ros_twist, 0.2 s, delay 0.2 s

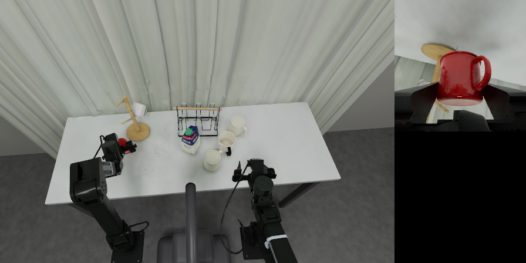R 272 -251 243, 94 0 -34, 0 100 0, 83. L 447 343 109, 79 8 -61, -24 95 -19, 67. Camera -100 -9 1111, 53 -3 -85, -4 -100 1

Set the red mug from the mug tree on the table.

right_twist: {linear: {x: 0.000, y: 0.000, z: 0.000}, angular: {x: 0.00, y: 0.00, z: 0.00}}
right_gripper: {position: 0.084}
left_twist: {linear: {x: -0.002, y: -0.011, z: -0.079}, angular: {x: 0.13, y: 0.28, z: -0.14}}
left_gripper: {position: 0.027}
